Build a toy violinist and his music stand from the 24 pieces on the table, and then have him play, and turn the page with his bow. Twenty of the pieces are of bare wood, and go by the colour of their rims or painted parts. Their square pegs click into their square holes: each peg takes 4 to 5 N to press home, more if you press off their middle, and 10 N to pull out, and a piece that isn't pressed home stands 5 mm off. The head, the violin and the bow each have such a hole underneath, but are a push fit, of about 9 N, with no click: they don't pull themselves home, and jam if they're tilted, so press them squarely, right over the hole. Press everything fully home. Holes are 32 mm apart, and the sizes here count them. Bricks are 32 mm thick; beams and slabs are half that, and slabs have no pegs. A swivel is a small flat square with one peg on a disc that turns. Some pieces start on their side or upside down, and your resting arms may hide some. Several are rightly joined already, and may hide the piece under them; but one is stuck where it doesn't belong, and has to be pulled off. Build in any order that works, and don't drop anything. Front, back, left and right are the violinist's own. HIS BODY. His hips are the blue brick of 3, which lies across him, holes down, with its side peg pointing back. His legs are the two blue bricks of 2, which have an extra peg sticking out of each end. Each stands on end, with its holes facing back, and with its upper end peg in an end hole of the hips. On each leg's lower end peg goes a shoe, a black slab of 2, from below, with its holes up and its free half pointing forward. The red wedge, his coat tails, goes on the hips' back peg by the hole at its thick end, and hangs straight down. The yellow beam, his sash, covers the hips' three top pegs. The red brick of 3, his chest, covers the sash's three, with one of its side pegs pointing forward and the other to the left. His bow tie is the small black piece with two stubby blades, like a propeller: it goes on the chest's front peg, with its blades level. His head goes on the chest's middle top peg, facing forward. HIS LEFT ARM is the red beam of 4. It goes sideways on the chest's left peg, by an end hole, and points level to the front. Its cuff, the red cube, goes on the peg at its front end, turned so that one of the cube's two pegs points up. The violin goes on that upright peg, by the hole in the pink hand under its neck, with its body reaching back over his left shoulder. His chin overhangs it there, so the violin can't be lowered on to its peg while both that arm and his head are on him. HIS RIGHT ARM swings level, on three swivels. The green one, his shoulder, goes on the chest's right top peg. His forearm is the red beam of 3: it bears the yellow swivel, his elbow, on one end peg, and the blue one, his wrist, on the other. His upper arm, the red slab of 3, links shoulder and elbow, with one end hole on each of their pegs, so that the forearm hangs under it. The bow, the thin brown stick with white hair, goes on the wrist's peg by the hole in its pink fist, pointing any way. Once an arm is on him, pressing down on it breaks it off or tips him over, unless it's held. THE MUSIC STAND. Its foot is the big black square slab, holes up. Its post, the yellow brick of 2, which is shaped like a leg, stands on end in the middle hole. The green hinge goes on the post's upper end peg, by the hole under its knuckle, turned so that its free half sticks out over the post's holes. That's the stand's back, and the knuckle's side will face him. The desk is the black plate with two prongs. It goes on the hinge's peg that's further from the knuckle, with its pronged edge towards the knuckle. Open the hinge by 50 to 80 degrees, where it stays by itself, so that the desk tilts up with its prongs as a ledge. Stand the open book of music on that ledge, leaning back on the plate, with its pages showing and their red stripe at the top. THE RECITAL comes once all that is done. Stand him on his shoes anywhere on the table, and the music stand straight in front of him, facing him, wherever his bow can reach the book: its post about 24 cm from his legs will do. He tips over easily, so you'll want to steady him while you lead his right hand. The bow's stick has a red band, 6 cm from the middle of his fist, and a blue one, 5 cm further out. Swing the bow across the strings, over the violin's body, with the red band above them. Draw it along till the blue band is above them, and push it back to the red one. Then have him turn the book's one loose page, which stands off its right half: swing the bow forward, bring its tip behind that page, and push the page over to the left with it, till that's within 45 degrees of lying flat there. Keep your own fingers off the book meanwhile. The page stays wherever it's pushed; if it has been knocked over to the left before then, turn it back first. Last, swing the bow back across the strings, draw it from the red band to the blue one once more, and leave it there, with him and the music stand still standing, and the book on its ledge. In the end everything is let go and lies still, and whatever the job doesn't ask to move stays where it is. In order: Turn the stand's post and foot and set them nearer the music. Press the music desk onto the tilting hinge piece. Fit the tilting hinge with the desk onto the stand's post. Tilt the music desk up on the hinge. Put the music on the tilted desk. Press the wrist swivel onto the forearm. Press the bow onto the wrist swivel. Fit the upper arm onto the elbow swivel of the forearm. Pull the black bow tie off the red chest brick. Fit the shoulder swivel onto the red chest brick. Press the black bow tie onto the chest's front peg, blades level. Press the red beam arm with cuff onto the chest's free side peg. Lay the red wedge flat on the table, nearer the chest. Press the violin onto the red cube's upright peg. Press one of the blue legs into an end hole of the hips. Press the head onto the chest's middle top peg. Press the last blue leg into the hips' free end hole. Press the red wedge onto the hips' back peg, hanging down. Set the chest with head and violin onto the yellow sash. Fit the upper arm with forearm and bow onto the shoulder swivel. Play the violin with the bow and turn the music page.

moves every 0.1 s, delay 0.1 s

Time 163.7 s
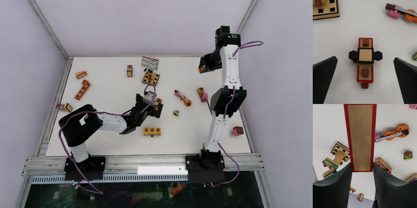C561 R567679404499597526526525407031 L502711371547527584587501451087

R520538493484510483490
R519541492484509484490
R519551493483508486490
R519553492485507488490
R519543493489506490490
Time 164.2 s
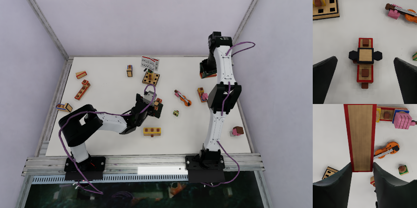C561 R572692405516598513520510403031 L502711371547527584587501451087

R517540496493505492490
R514535498495503494490
R512534497496502495490
R510522498497502496490
R510517498498502496490
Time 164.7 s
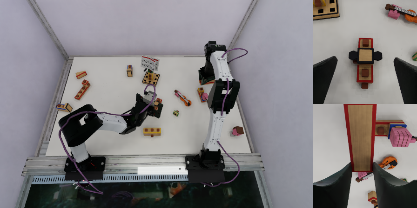C561 R575706404520598506518502402031 L502711371547527584587501451087

R510512497498502496490
R510514494497502496490
R510513492496502497490
R510510492497502497490
R510509492497502497490
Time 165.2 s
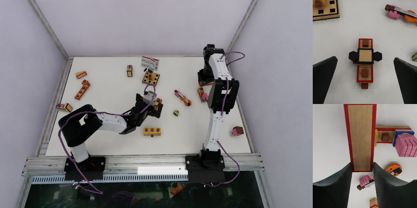C561 R575712405521598507518504402031 L502710371547526584587501451087

R509509491496501497490
R508506492497501497490
R508502492497501497490
R508501491496501497490
R508498490496501497490
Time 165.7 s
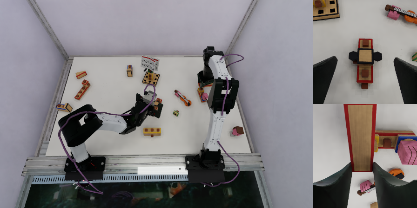C561 R575715406521597508518504402031 L502710371547526584587501451087

R508498490496501497490
R508498490496501497490
R507498491496501497490
R505498492497501497490
R502498493497500498490
R500498496
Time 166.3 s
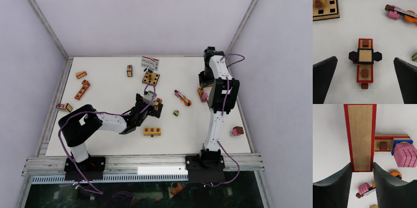C561 R577715404523597506517502401031 L502710371547526584587501451087

R499498498
R499498500
R499498502
R499498503
R499498503
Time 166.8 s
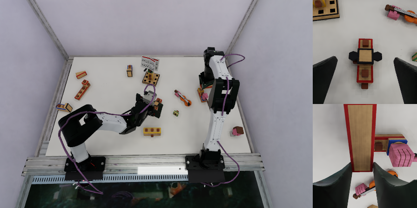C561 R578715403524597504517499401031 L502710371547526584587501451087

R499498503
R499498503
R499498503
R499499502
hold
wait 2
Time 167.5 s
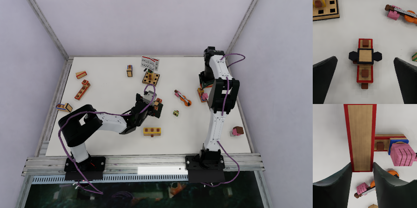C561 R578714404524597505517501401031 L502710371547526584587501451087

R498502500 L501504501
R496503499 L502508503
R496506499 L503510505
R497508499 L504514506
R497509499 L504519507
R497509498 L504521509
R497508498 L505519509
